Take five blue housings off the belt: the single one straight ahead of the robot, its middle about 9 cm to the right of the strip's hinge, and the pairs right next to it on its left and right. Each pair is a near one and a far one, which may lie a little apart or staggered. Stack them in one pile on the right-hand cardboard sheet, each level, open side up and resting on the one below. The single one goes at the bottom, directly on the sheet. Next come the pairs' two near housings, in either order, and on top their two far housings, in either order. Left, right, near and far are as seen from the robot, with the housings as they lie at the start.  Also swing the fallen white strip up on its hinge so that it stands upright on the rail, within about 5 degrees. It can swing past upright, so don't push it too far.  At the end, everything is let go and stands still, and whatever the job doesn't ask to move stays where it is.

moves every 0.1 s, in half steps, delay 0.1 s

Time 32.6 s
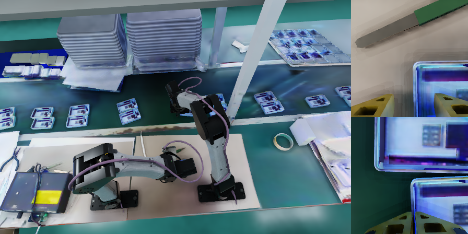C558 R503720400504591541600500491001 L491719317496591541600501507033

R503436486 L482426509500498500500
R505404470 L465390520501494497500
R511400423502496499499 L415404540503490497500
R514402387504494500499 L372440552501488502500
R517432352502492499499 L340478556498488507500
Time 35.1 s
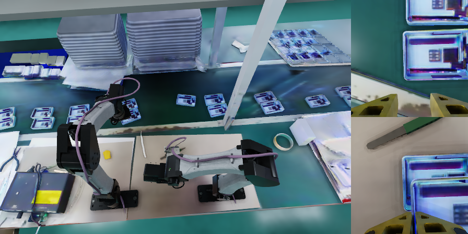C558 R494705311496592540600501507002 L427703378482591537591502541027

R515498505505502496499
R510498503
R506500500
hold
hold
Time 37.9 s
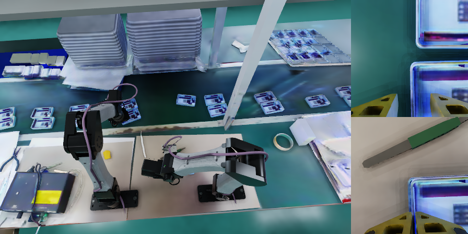C558 R491712317498591541600499506002 L421720385483591537591501541027

hold
hold
hold
hold
R500502500 L500498500502498499473
R500504500 L500500500502498499473
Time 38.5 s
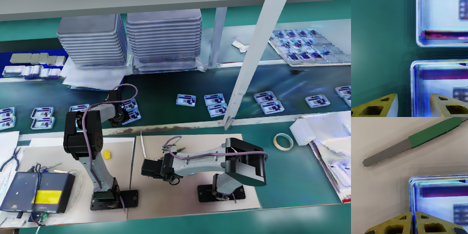C558 R491712317498591541600499507002 L421721385483591537591501541009

R500504500500500500533 L500498500500498500491
R500504500500500500533
R502488499500500500522 L502484499
R502472499 L500468500
R508434514 L509428486
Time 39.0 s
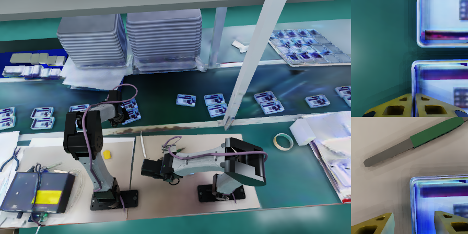C558 R492712317499591541600499507034 L421721385483591536591501541002

R510398531 L518390474
R529412574501504502500 L538380438504506500499
R553448608501506497500 L557388411507514502499
R569488628499504492500 L573422375503518501499
R560498631497498493500 L575454357496516501499
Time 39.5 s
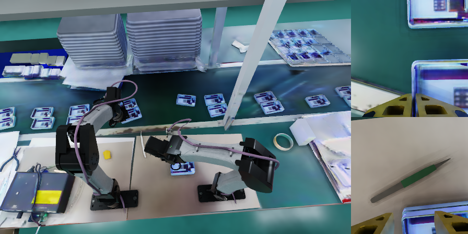C558 R499700334502591541600500495034 L429703372486590541594499534002

R540500635499492498500 L578468360494514502499
R522498644501490502500 L579470368496510501499
R500492655505490507493 L587474376497508503499
R488486661507492508493 L588480380497506503499
R474486665509494507495 L593490386497502503499
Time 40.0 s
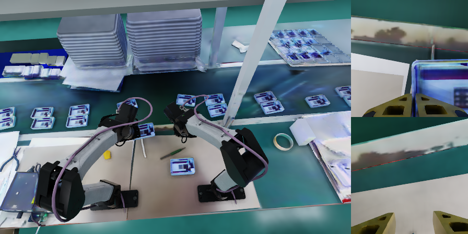C558 R510702362508592537599496489028 L450698347494591541599499517002

R468488665509496507500 L593498393498496505499
R459488664507498508500 L595502403500492504499
R456490661507502506500 L596502411502490506499
R456490650506504504500 L600498420503488503499
R460494634503506503500 L607488428508488499499
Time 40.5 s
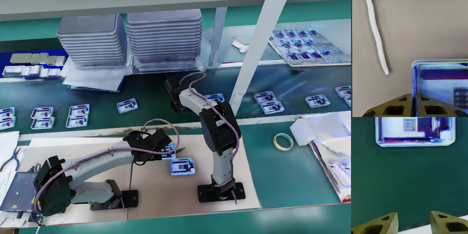C558 R503702397507591541599498486027 L475701324496593537600503505002

R472498593 L603486434510490498499
R482498563 L598488438510490498499
R492500524 L571488455508490499499
R495498509 L547486471508490499499
R496498500 L516484492509490501499
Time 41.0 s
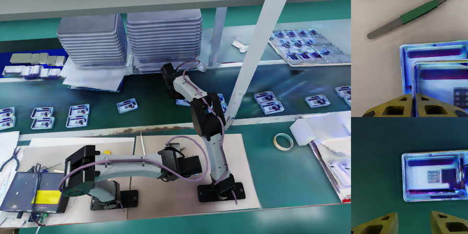C558 R500703410508591541599499484027 L496702311499592538600500503002

R494498502 L499482503510490503499
R493496505 L492484507508494503499
R494496507 L491484506508496503499
R494496507 L494484507508498503499
R495498504 L494484507508498503499
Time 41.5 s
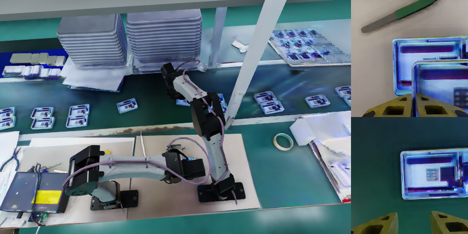C558 R500702410508591540599499484027 L497701311498592539600500507002

R497500503 L495486504506498504499
L497490503
L496494501
hold
hold
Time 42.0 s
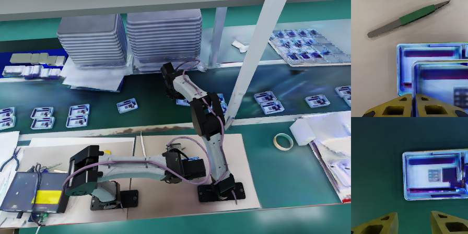C558 R499703410507591540599499484027 L496699311496591542600501508002

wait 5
R497512508 L498506505
R495524515 L493510509
R493550526 L482520520
R492570535 L470532529497502499499
R496574538 L469536529
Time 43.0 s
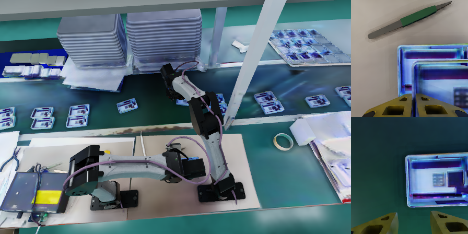C558 R498709413508591540599499485027 L494702313494591542600503509002

R497568537 L481530523499504496499
R500548532 L499524509497506493499
R499532530 L503524503497506493499
R498514522 L503516501498504494499
R497504514 L500512500
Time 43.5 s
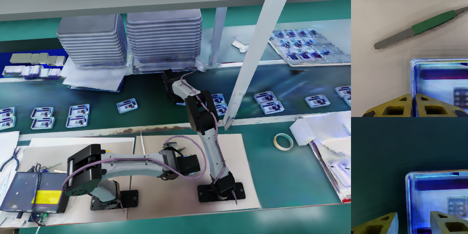C558 R499720419508592539599498484027 L492707316494591542600503508002

R496500506 L497508499
R497500503 L496508500
L493508498
L493508498
L495506498
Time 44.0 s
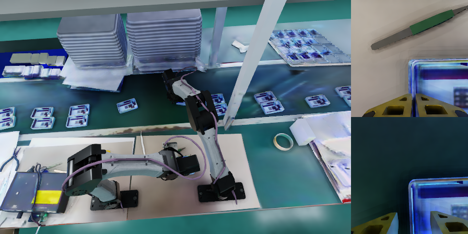C558 R499720419507591540599499484027 L492707316495591542600502507002

hold
hold
hold
hold
hold
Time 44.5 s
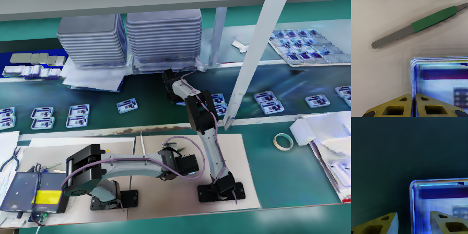C558 R498720420507591541599499484027 L491708316496591541600502507002

hold
hold
R499502498498500501473
R499502498498500501473 L498502501
R499502498498500501491 L500504500500500500533
L500504500500500500533
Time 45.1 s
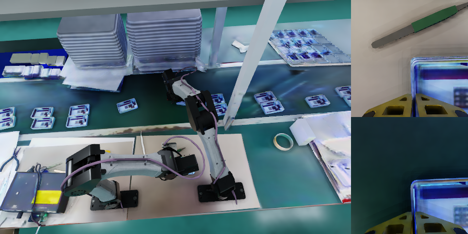C558 R498720420507591541599500485001 L491708316495591540600502507012

R502490499 L501486502500500500522
R502478499 L501470502
R502446493 L491434510499498498500
R502416489 L480402521
R505402453502498499499 L439422547500494500500
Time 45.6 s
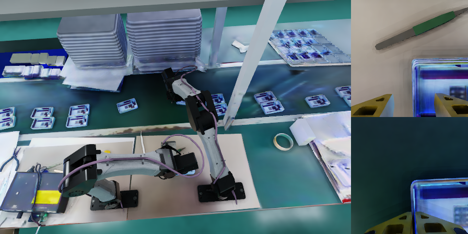C558 R498718419507592539599499485002 L491701318498591541600499508034

R507390420504496500499 L400460567500492504500
R511392386504494500499 L372500578498492511500
R503398376507492502499 L370518579494496513500
R500416373510492503499 L385516584495500509500
R502434373510494503499 L399512593499504503500
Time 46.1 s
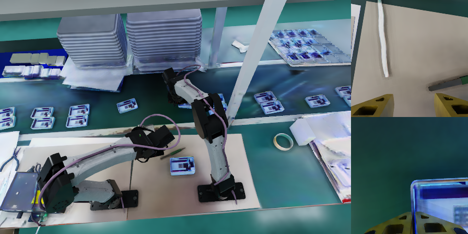C558 R501704398506593537599497490002 L465697334489591539597501524034

R504442374510496503499 L411510601500506500493
R504442378510496503499 L418510609502508499493
R502446379511496502499 L424510620502508499495
R505454376510498503499 L431510630502508499500
R507464369507498502499 L437502647507508497500
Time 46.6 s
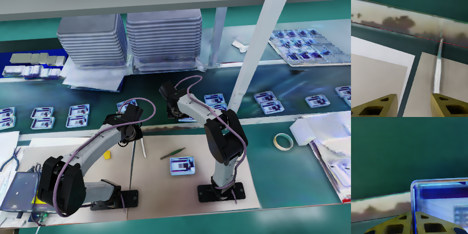C558 R500696372502592538600499497002 L442700353484593534594504533027

R508472366506500500499 L441496656511506496500
R507480364506500498499 L442498660511502496500
R507486364506502498499 L442500660510500498500
R510494365504504499499 L444502653508500499500
R513498368504504499499 L446504641508498499500
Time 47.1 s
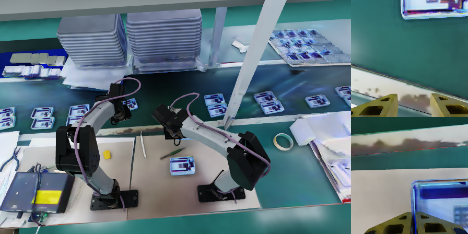C558 R497693344498592539600500506002 L426702381483592535593503538027

R514502370506506498499 L461504610506500498500
R514504372506508498499 L475506579504500499500
R517504384506510498499 L492506544
R520504398506512498499 L501508523
R527500431507514497499 L505508513
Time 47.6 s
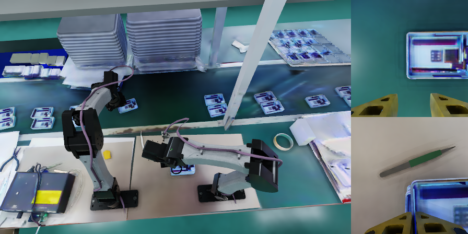C558 R492694317494592538599501513002 L420701395482591537592502540027

R528498457507516497499 L505508513
R531498486509516496499 L504508516
R529498502509512496499 L504508516
R524498508509508496499 L503506514
R523498508509506496499 L503504507
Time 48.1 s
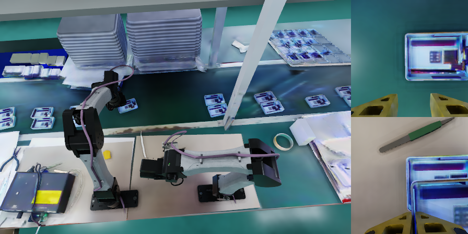C558 R493694311496592539600501508002 L420702396483591537592502539027

R523498508509504494499 L502500506
R523498508509504494499 L501498504
R519498505507502495499
R514498503
R507496502
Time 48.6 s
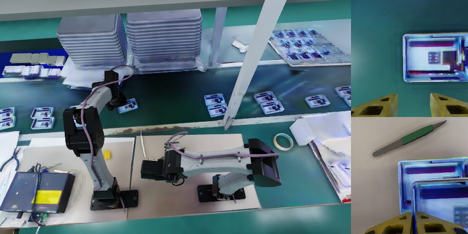C558 R496695312499591542600499506002 L420702396483591537592501539027

R503496501
hold
hold
hold
R495504504 L494514507
R490510508 L488526509
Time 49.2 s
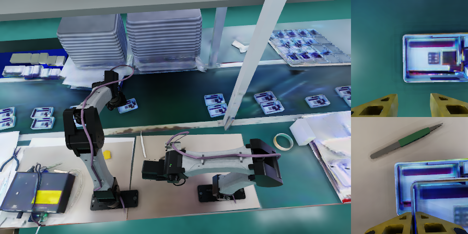C558 R496694312499591542600499506002 L420702397483591537592501539027

R478520521 L477552518
R467532532498498501499 L468572521
R467538532 L469578521
R470538522 L478576520
R476532509497494503499 L487560516
